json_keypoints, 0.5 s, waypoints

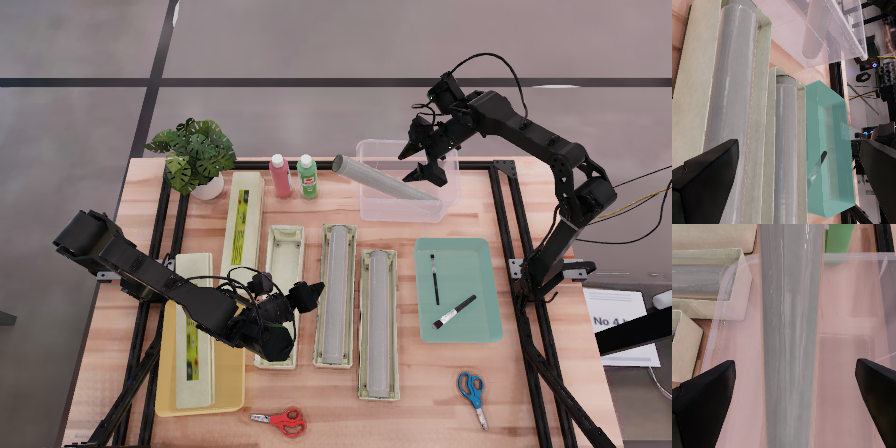R 247 -149 183, -14 65 -75, 99 7 -12, 63. L -46 67 168, 57 -68 -47, -2 -58 82, 64. Camera -301 16 1025, 43 0 -90, 0 -100 0
{"right": {"points": [263.9, -226.5, 273.2, 206.4, -151.6, 188.4, 288.5, -146.2, 178.1]}, "left": {"points": [-114.4, 148.2, 223.8, -46.9, 42.6, 202.3, -45.5, 91.2, 133.4]}}

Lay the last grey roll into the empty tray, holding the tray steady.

{"right": {"points": [265.4, -222.0, 261.9, 208.6, -145.3, 178.0, 291.1, -142.2, 166.4]}, "left": {"points": [-98.3, 142.4, 244.2, -13.2, 50.4, 223.5, -30.2, 88.7, 151.4]}}
